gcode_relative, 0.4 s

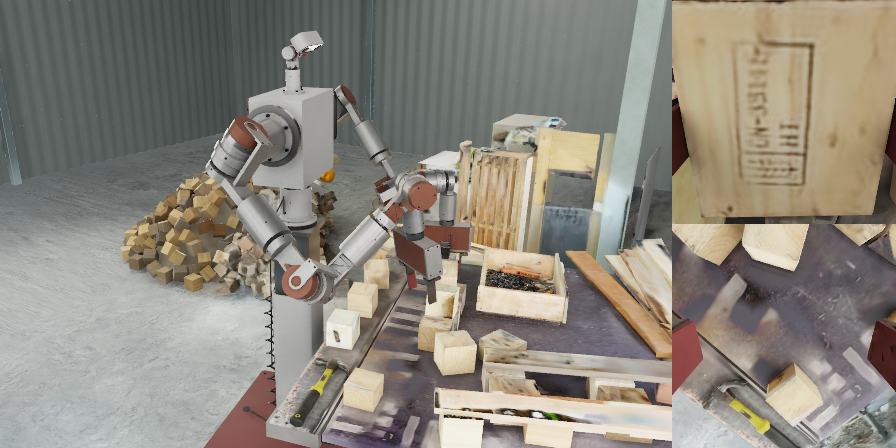R 472 -320 265, 13 12 -98, 68 -73 0, 84. L 483 51 166, 1 3 -100, -99 -12 -2, 82. Base. Head 0 57. Camera 681 -1697 950, -29 89 -34, 95 31 0

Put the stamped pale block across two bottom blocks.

T2 G91 G1 X20.0 Y-7.3 Z-0.9 A0.0 B1.0 C-7.9 S66.4
